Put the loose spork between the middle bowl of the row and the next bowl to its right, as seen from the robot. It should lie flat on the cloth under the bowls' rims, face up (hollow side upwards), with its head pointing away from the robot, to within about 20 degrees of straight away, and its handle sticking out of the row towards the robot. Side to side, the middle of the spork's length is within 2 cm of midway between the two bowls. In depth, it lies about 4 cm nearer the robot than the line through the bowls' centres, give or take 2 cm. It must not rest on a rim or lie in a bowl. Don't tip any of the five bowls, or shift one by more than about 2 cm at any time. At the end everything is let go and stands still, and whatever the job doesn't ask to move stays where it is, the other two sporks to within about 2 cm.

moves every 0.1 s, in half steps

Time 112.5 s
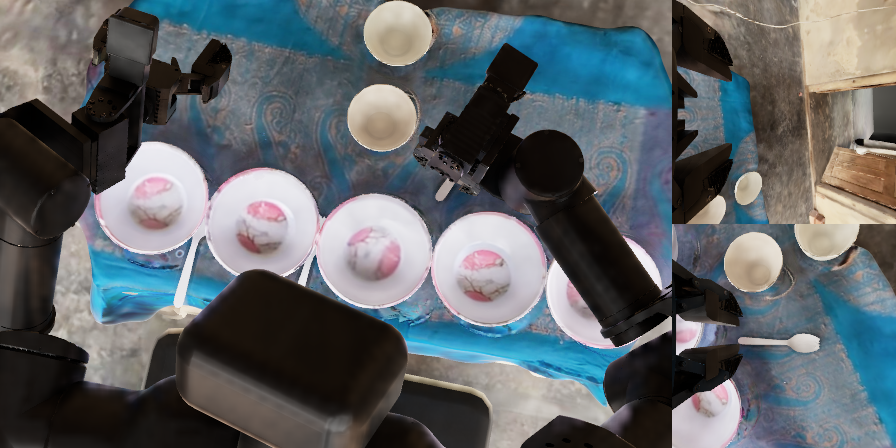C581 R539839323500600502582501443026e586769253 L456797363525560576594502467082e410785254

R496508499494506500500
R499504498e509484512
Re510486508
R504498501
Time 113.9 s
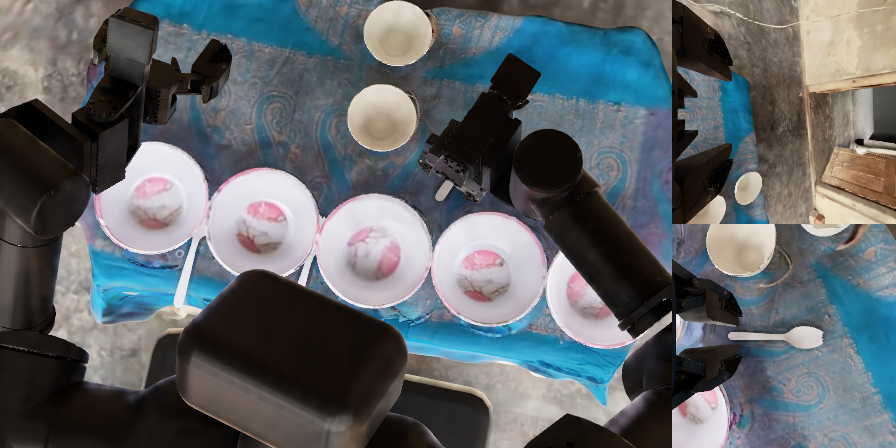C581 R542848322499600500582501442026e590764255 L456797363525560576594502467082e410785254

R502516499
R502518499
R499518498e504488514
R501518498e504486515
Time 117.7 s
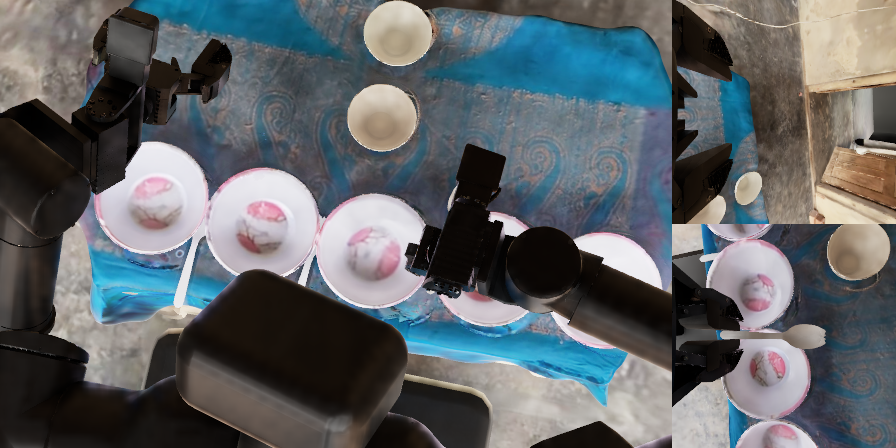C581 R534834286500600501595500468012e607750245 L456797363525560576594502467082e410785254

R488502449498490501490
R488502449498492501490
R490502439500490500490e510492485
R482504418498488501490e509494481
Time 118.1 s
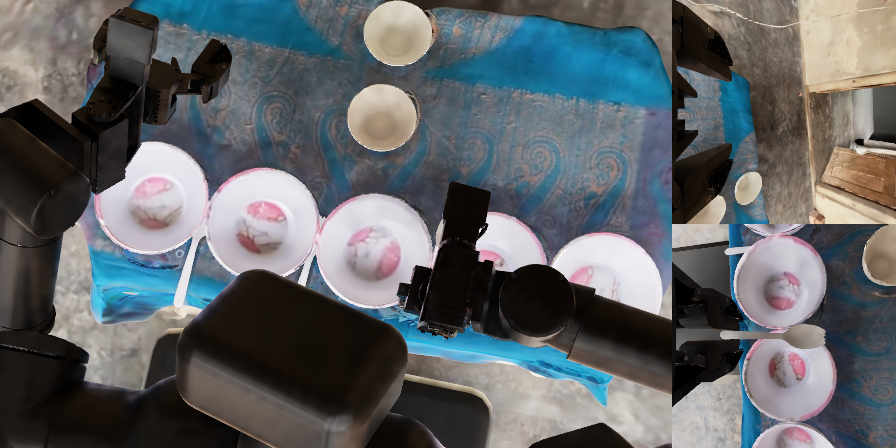C581 R532834275500600501597500475012e608750242 L456797363525560576594502467082e410785254

R491502451498492501490
R490504449498494501490
R490506439500494500490
R483506422496492501490
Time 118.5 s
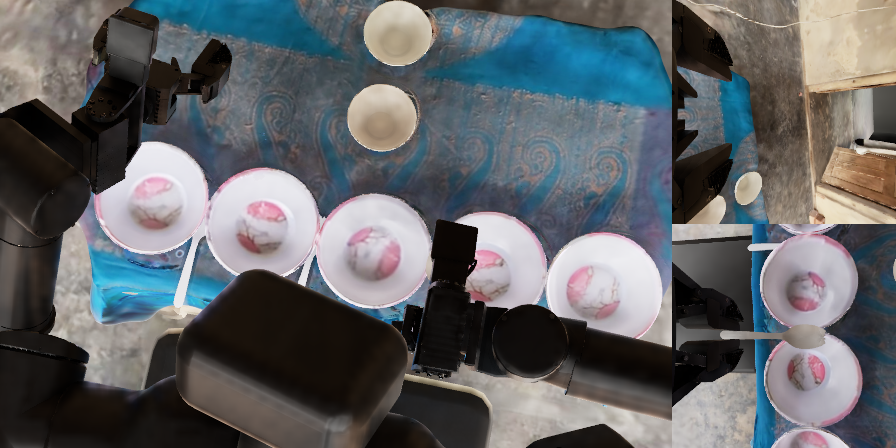C581 R530835264500600501598500480012e609750239 L456797363525560576594502467082e410785254

R490504447
R491504459
R494506462498498501490e501498498
R493506458e502498499
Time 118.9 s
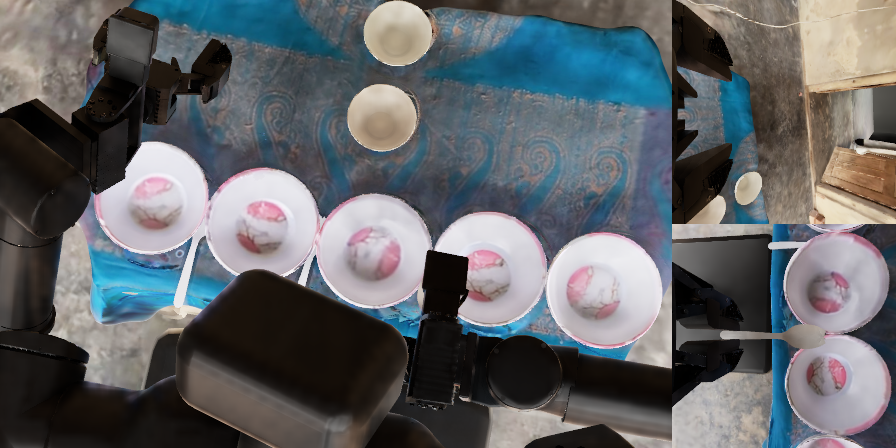C581 R528837256500600500598500482012e609751236 L456797363525560576594502467082e410785254

R496504470
R495502474
R496502476
R497502480
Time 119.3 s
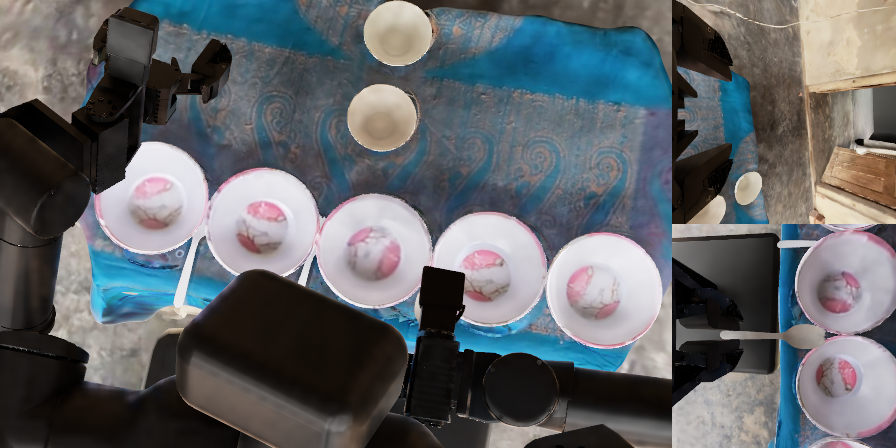C581 R527837252500600500598500483012e609752235 L456797363525560576594502467082e410785254

R499502482500498500490
R499502480
R496502478e500498506
R498500486e499496511
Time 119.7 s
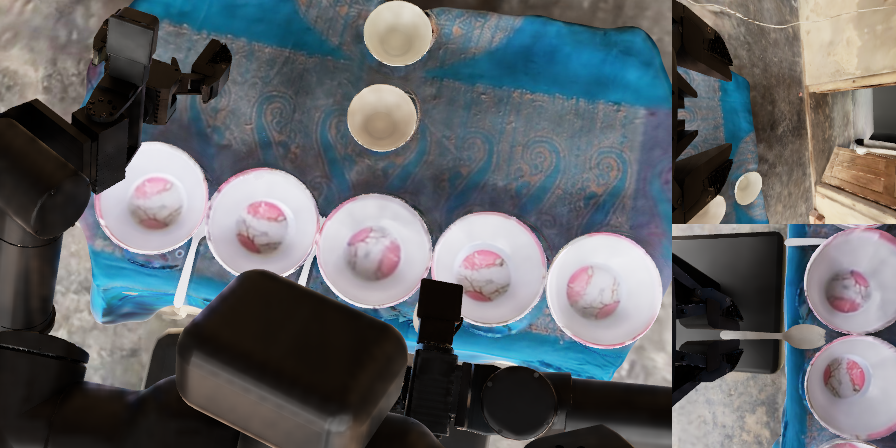C581 R526838249500600500599500483012e609752235 L456797363525560576594502467082e410785254

hold
hold
hold
hold
R499518498
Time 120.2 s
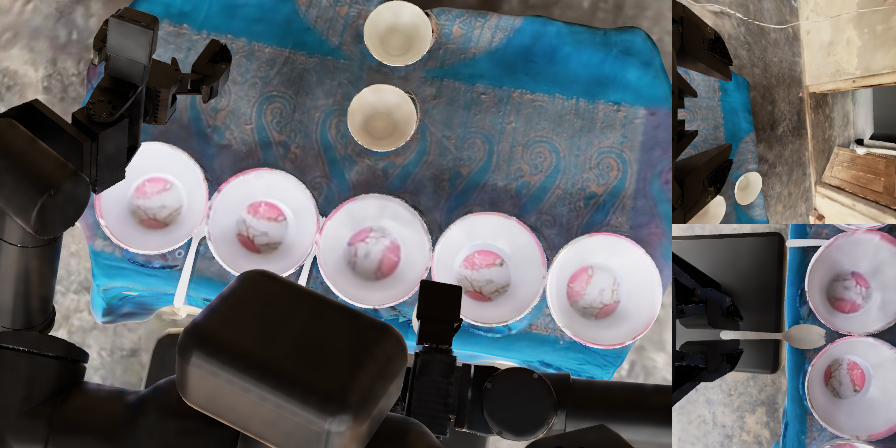C581 R526838249500600501599500484012e609752236 L456797363525560576594502467082e410785254

R501536498500498500490
R503558497
R504570501498496499490
R506546498
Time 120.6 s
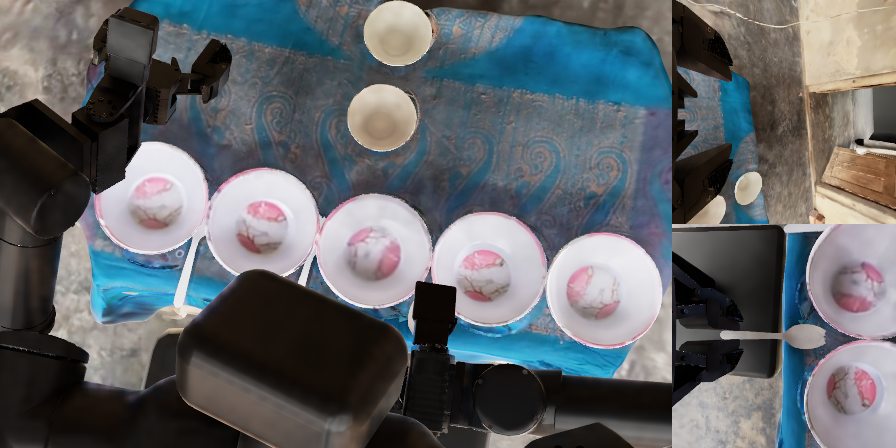C581 R526848249499600500599501485012e607755237 L456797363525560576594502467082e410785254

R511528524
R509526547
R513518571
R511506565
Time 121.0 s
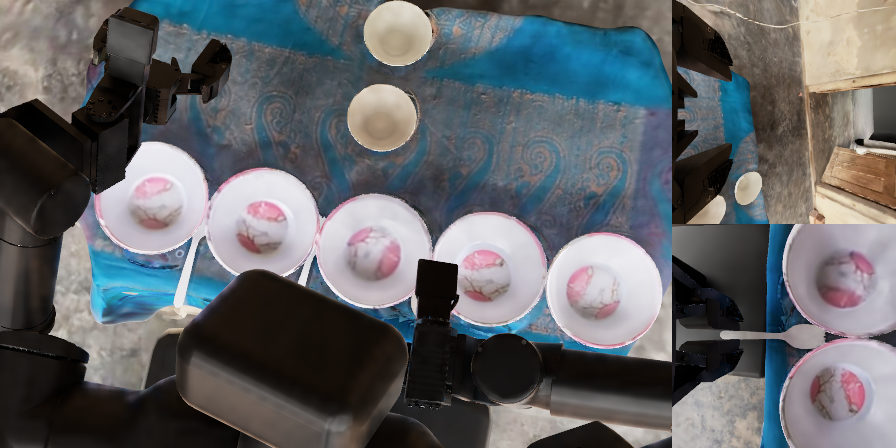C581 R528853257500600499599500486012e605754241 L456797363525560576594502467082e410785254

R509500556
R505500534
R503500526
R502500524
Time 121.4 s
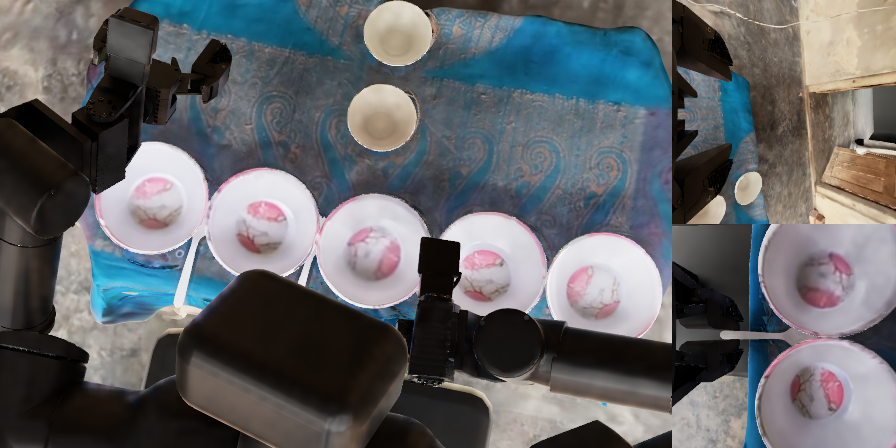C581 R529853263500600499599500486012e605754244 L456797363525560576594502467082e410785254

R504500530
R503500526
R501500520
R503500520
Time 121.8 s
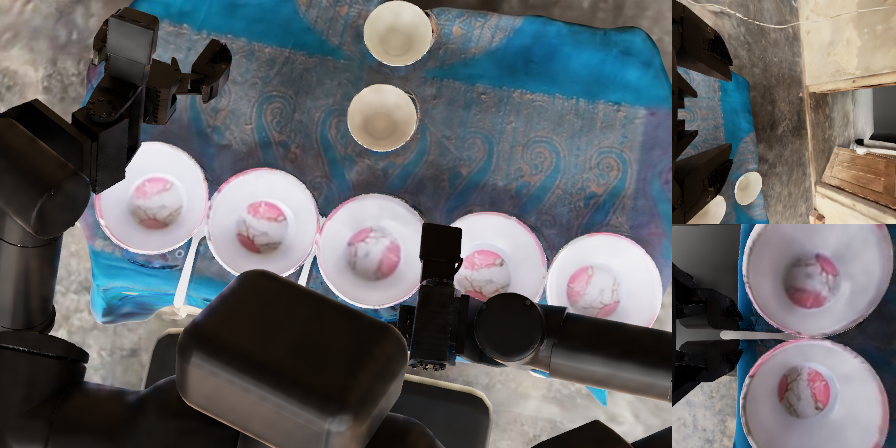C581 R530853268500600499599500486012e604753246 L456797363525560576594502467082e410785254

R503500518
R501500518
R500500515
R500498508
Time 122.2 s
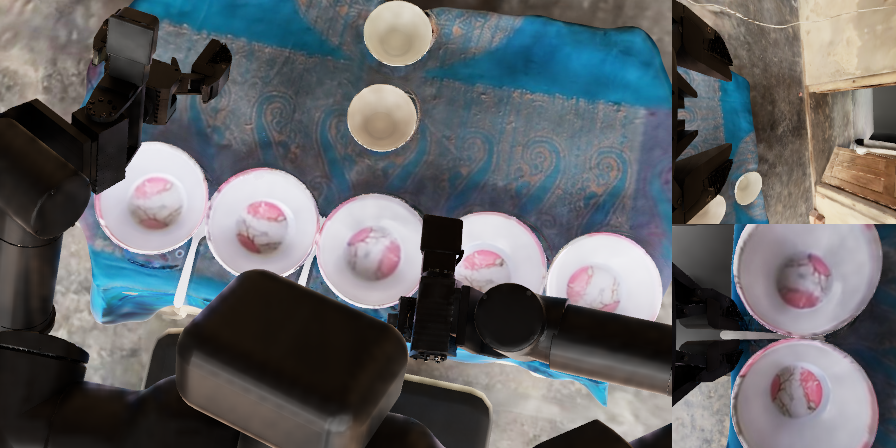C581 R530853270500600500599500486012e604753247 L456797363525560576594502467082e410785254

R501498504
hold
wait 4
R500500500500500500514
R500500500500500500509
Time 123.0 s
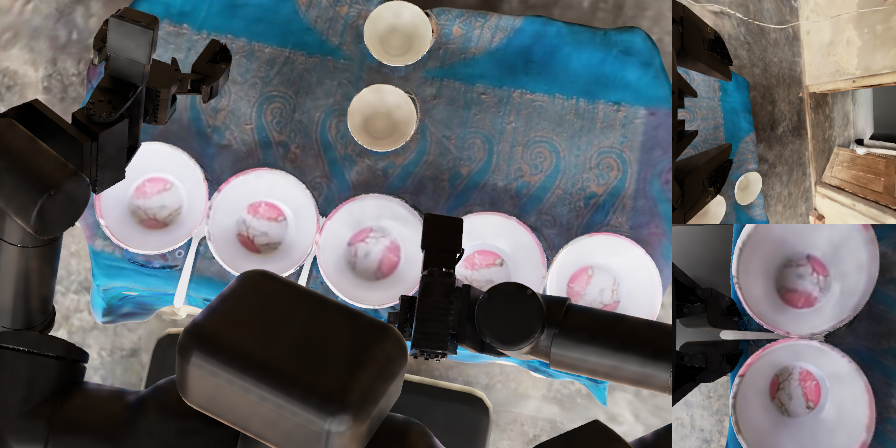C581 R530853270500600500599500486016e604753247 L456797363525560576594502467082e410785254

R500498500500500500507
R499498498
R498484494
R500472492
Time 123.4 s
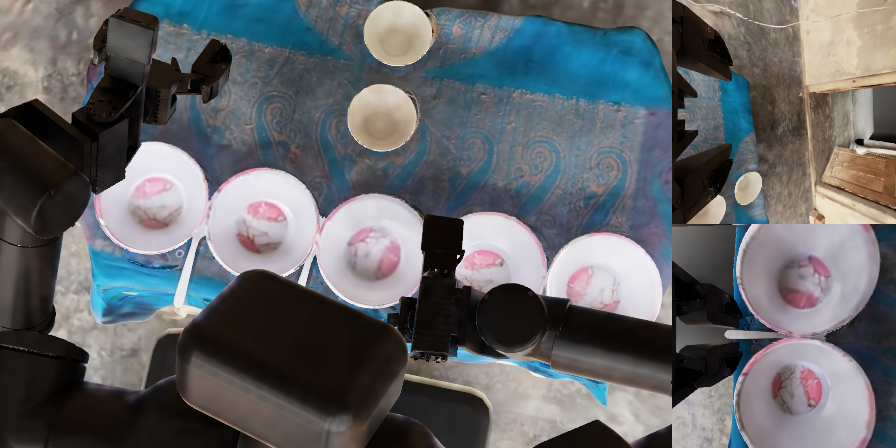C581 R530851269500600500599500486020e605752246 L456797363525560576594502467082e410785254

R496450485500500500508
R494434477500500500508
R489420466501498502523
R489414459502498501519
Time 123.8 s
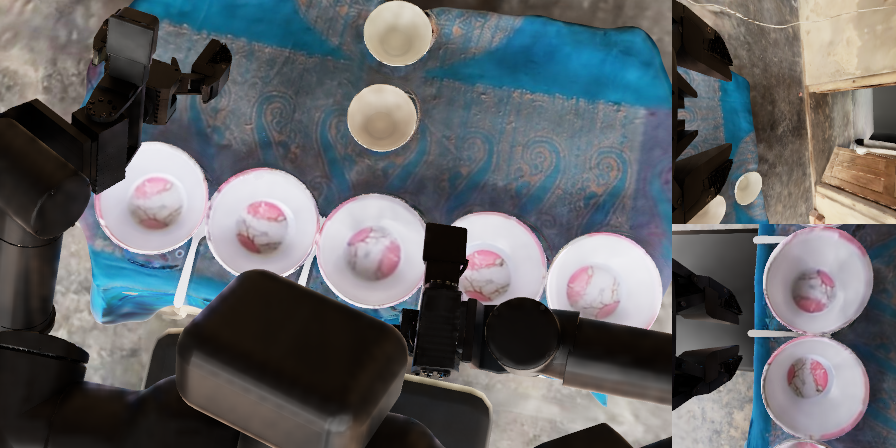C581 R530837264501600499599499486034e608748244 L456797363525560576594502467082e410785254

R491448473501500502514
R492482492501500502506
R501498502
hold
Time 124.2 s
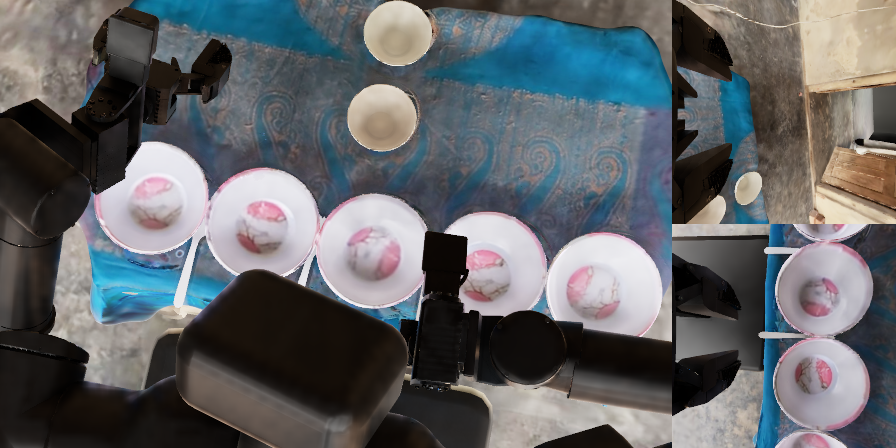C581 R529833262500600500599500486044e609747242 L456797363525560576594502467082e410785254

hold
hold
hold
hold
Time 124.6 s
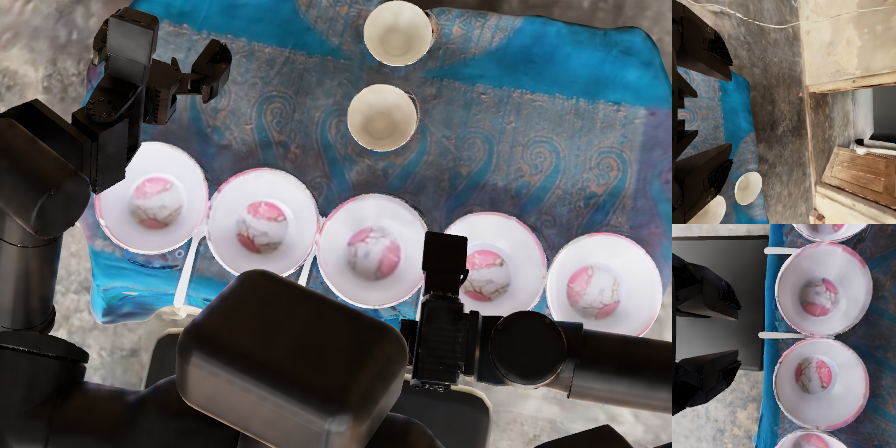C581 R529833262500600500599500486044e609747242 L456797363525560576594502467082e410785254

hold
hold
hold
hold
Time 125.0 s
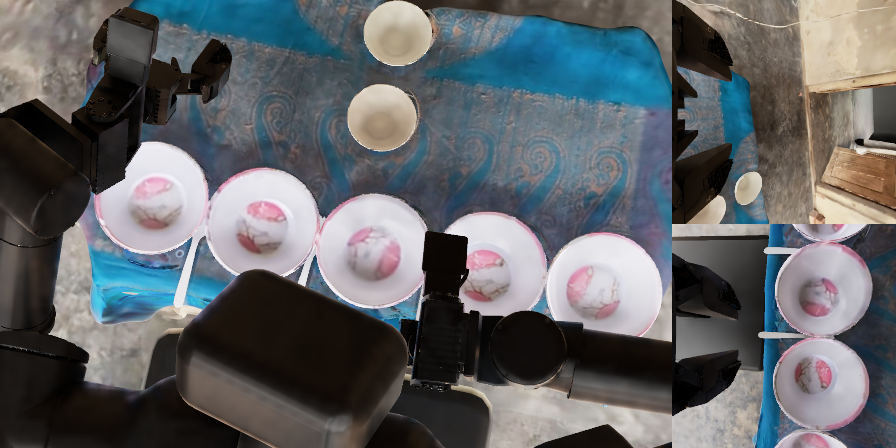C581 R529833262500600500599500486044e609747242 L456797363525560576594502467082e410785254

hold
hold
hold
hold
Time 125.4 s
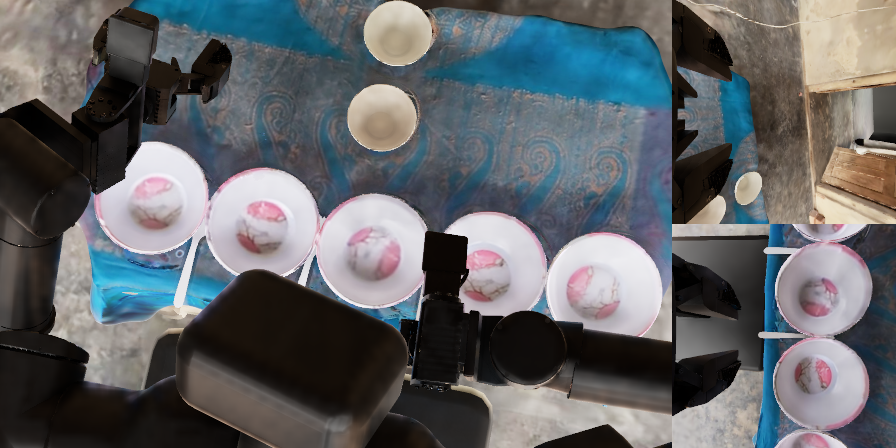C581 R529833262500600500599500486044e609747242 L456797363525560576594502467082e410785254

done
